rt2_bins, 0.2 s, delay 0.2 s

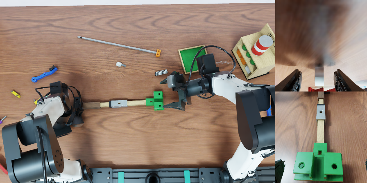R 300 -41 79, -6 90 -44, 100 6 -1, 93. L 174 385 20, -22 46 -86, -89 -45 -1, 36. Camera 22 31 905, 33 3 -94, 0 -100 -4

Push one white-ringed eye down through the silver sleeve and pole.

0 128 128 128 128 128 128 0 128 128 128 128 128 128 159
